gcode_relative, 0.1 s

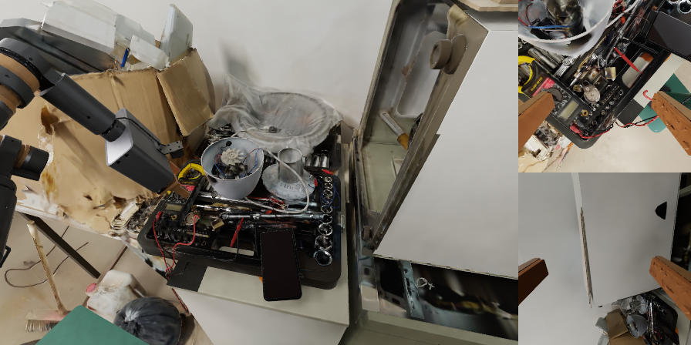R 213 -493 445, 97 2 -25, -25 1 -97, 72. L 398 335 173, 32 -26 -91, -64 -77 0, 72. Base. Head 24 43. Camera 141 23 506, 66 33 -67, 39 -92 -7

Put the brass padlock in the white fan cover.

T2 G91 G1 X4.3 Y-2.7 Z-18.2 A0.0 B-0.5 C1.9 S72.0
